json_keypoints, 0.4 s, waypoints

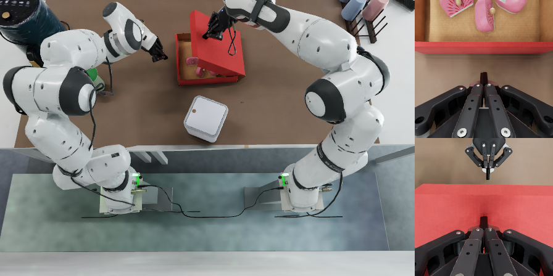R 549 15 197, -6 62 -78, 100 8 -1, 0. L 543 208 56, 2 -42 -91, -100 -6 1, 1. Camera -156 16 1131, 27 0 -96, -1 -100 0
{"right": {"points": [556.5, -59.8, 290.4, 538.7, 14.1, 197.0, 558.8, 15.8, 196.7]}, "left": {"points": [540.7, 258.8, 164.6, 532.9, 207.4, 56.0, 553.5, 208.7, 55.8]}}

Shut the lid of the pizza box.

{"right": {"points": [556.6, -16.9, 258.5, 541.8, 49.0, 158.7, 561.9, 50.2, 158.7]}, "left": {"points": [540.6, 259.0, 165.0, 532.8, 207.4, 56.4, 553.5, 208.6, 56.3]}}
